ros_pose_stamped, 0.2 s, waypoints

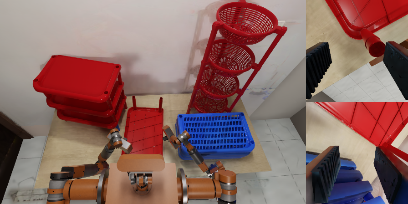R 443 -165 167, 54 11 -83, 69 51 52, 36. L 300 154 250, 3 -3 -100, -53 -85 1, 56. Camera -127 -26 1444, 56 -2 -83, -1 -100 2
right_pose: {position: {x: 0.4428, y: -0.1652, z: 0.1671}, orientation: {x: 0.459, y: 0.840, z: 0.185, w: 0.223}}
right_gripper: {position: 0.0364}
left_pose: {position: {x: 0.3001, y: 0.1536, z: 0.2497}, orientation: {x: 0.961, y: -0.274, z: 0.020, w: 0.012}}
left_gripper: {position: 0.0562}

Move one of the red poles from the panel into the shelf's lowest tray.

right_pose: {position: {x: 0.4610, y: -0.1487, z: 0.1345}, orientation: {x: 0.313, y: 0.922, z: 0.106, w: 0.199}}
right_gripper: {position: 0.0354}
left_pose: {position: {x: 0.2816, y: 0.1375, z: 0.2464}, orientation: {x: 0.959, y: -0.285, z: 0.000, w: 0.001}}
left_gripper: {position: 0.0549}
